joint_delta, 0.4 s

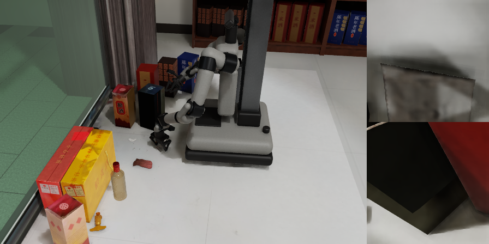R joints 40 37 34 -124 33 33 -52, 405 -295 183, 65 59 -47, 45 -80 -38, 90. L joints -18 29 -57 -78 -53 1 -59, 401 93 12, -6 -6 -100, -78 62 1, 81. Torso joints 45. Base. Camera 88 1803 1379, 9 -82 -56, -99 -10 0

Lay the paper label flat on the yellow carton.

L500499501500499498500501 B500500500
